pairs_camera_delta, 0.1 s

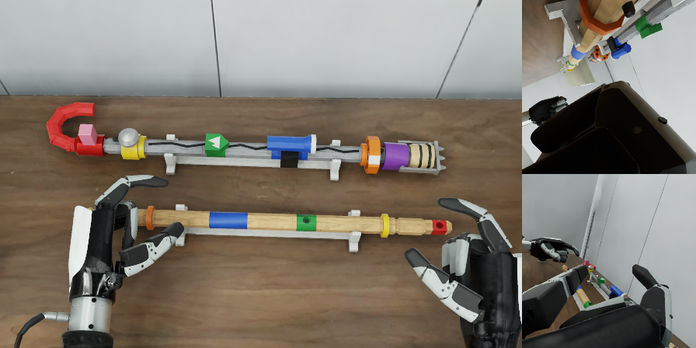R 193 64 698, -83 -56 5, 56 -82 12, 56, tips -10 118 183, -8 193 178, -16 124 109, -30 128 112, -51 130 118. L -119 41 789, 91 -32 28, -34 -94 4, 46, tips 50 127 170, 46 192 165, 39 129 100, 54 130 101, 76 130 103. Camera 844, 0 -46 -89

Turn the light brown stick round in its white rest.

R: position x=-2 y=+1 z=+2 rotation rx=-0.5 ry=-0.3 rz=-0.2 grip=-2 | L: position x=+7 y=+0 z=+4 rotation rx=-2.8 ry=-7.5 rz=+5.1 grip=-2
